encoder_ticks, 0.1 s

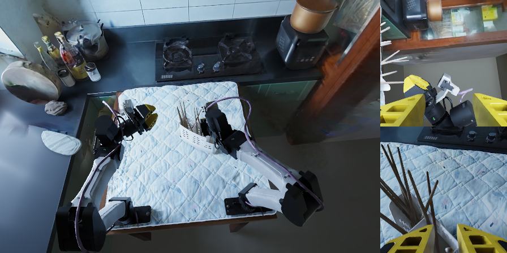R joints 33 63 48 -18 19 11, 318 -115 237, 85 17 -51, 20 -98 1, 20. L joints -6 60 39 26 53 -91, 297 97 341, 52 -85 5, -7 2 100, 44. Camera -190 -18 958, 55 -2 -83, -8 -100 -3
2427,2761,2596,1845,2264,2169,20,1982,2731,2490,2349,2650,1008,44

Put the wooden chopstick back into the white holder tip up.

2391,2674,2635,1694,2185,2126,23,1982,2731,2490,2349,2650,1008,44
